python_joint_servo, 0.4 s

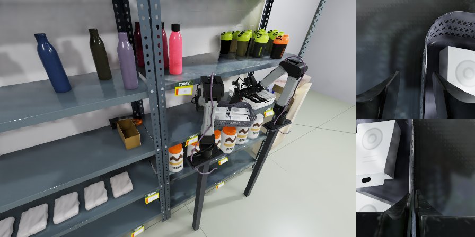R joints 7 88 30 22 -48 -14, 311 -149 57, 44 81 -39, 80 -55 -23, 4. L joints -29 93 34 33 10 -10, 344 81 57, 69 -58 -44, -53 -81 23, 45. Camera -483 745 699, 72 -39 -58, -48 -88 0
right.servo_j([0.130, 1.542, 0.528, 0.381, -0.840, -0.241])
right.gripper.move(0.004)
left.servo_j([-0.501, 1.624, 0.593, 0.571, 0.176, -0.173])
left.gripper.move(0.045)

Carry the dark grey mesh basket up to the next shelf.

right.gripper.move(0.000)
left.servo_j([-0.524, 1.677, 0.570, 0.658, 0.155, -0.189])
left.gripper.move(0.027)
